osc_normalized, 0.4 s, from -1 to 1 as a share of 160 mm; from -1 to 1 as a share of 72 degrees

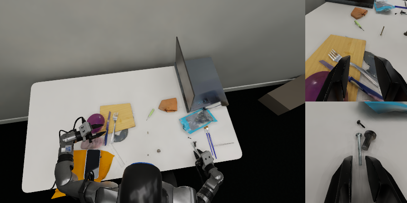R 198 -264 12, 76 42 -50, 48 -88 -1, 17. L 281 235 126, 42 -82 -39, -88 -47 3, 34. Camera 77 -13 1020, 38 0 -93, 3 -100 1

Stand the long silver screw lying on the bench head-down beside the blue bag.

[0.000, 0.003, -0.018, 0.000, 0.000, 0.000, 0.58, 0.005, 0.003, 0.002, 0.000, -0.001, 0.005, 0.16]
